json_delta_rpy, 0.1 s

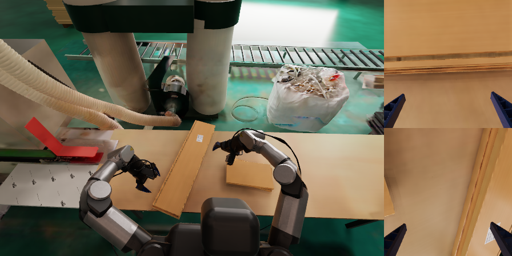R 553 -88 106, 18 43 -88, 11 88 45, 101. L 349 315 73, -16 -47 -87, -94 33 0, 101. Camera -48 62 1046, 65 4 -76, 4 -100 -1

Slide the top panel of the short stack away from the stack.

{"right": {"position": {"x": 4.1, "y": -32.2, "z": 2.2}, "rotation": {"roll": -5.1, "pitch": -0.1, "yaw": 0.3}, "grip": 1.00}, "left": {"grip": 1.00}}
